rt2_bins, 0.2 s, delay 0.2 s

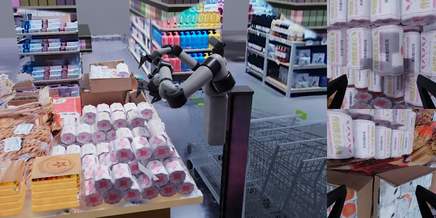R 330 -339 385, 60 29 -75, 76 10 65, 89. L 353 -96 295, 44 -38 -81, -90 -11 -43, 90. Camera 457 1796 928, -10 -93 -34, -99 11 0

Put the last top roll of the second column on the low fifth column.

0 128 128 128 128 128 128 0 128 128 128 126 128 127 0
